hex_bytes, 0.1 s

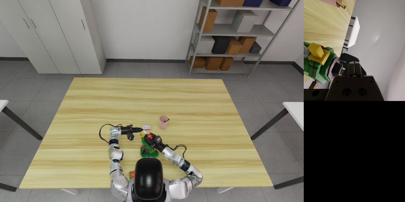R 2 868 442, -71 1 70, -70 -1 -71, 34. L -48 866 485, 97 17 18, 11 -95 29, 0. Camera 1116, 2 76 65, 100 -3 0

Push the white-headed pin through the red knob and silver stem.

800800800800800800FFF8017FD7FB800800800FFF
